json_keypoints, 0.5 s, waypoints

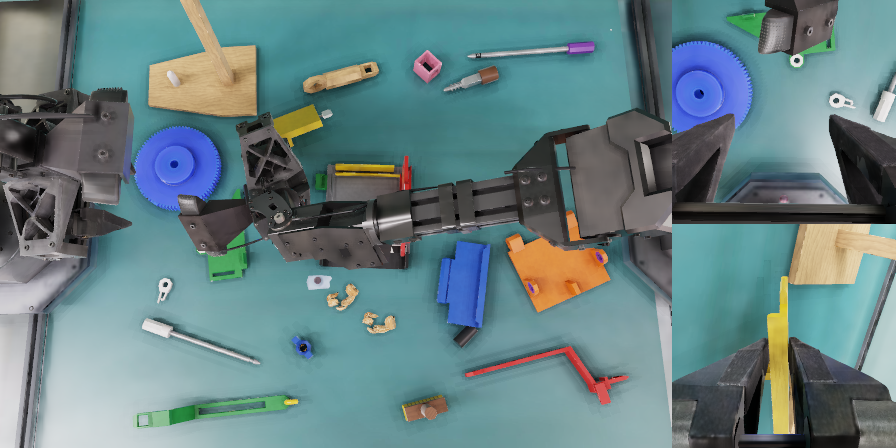R 125 118 53, 73 24 -64, 59 24 77, 10. L 6 240 224, 0 -33 -95, -100 -1 0, 51. Camera -156 -7 792, 22 4 -97, 0 -100 -5
{"right": {"points": [37.0, 88.8, 129.5, 115.8, 114.6, 41.5, 133.3, 121.7, 64.2]}, "left": {"points": [5.8, 279.0, 337.0, -29.4, 239.4, 223.7, 41.3, 240.2, 223.5]}}

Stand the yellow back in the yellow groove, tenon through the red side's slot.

{"right": {"points": [38.6, 92.0, 142.7, 120.2, 121.4, 59.2, 132.0, 125.9, 74.7]}, "left": {"points": [6.5, 279.9, 337.2, -28.6, 240.4, 224.0, 41.3, 240.8, 223.8]}}
